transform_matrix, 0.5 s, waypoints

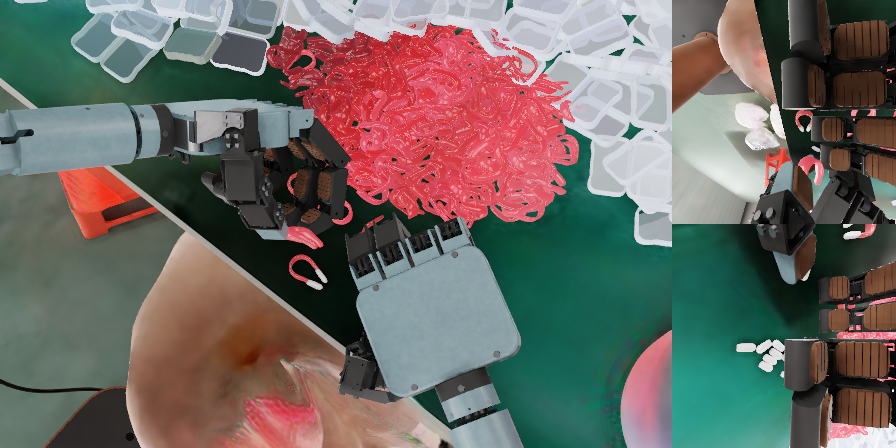R 477 -64 14, 20 1 -98, -80 -57 -17, 22, tips -71 -79 102, -72 -107 109, -51 -120 109, -14 -82 62, 5 -92 53. L 455 28 66, -59 -63 -51, 73 -14 -67, 17, tips -68 82 99, -72 115 108, -44 111 100, -12 82 61, 8 92 52. Camera 287 -141 756, 27 20 -94, 62 -79 1
right matrix: 0.562 -0.803 0.200 0.477 -0.821 -0.571 0.014 -0.064 0.103 -0.172 -0.980 0.014; gripper: 0.022; thumb: -0.071 -0.079 0.102; index: -0.072 -0.107 0.109; middle: -0.051 -0.120 0.109; ring: -0.014 -0.082 0.062; little: 0.005 -0.092 0.053
left matrix: -0.350 0.732 -0.585 0.455 0.764 -0.138 -0.630 0.028 -0.542 -0.668 -0.511 0.066; gripper: 0.017; thumb: -0.068 0.082 0.099; index: -0.072 0.115 0.108; middle: -0.044 0.111 0.100; ring: -0.012 0.082 0.061; little: 0.008 0.092 0.052

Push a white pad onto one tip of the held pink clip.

right matrix: 0.563 -0.803 0.196 0.476 -0.821 -0.571 0.014 -0.064 0.101 -0.168 -0.981 0.006
left matrix: -0.349 0.732 -0.585 0.455 0.764 -0.139 -0.630 0.028 -0.542 -0.667 -0.511 0.066; gripper: 0.015; thumb: -0.069 0.082 0.099; little: 0.008 0.092 0.053
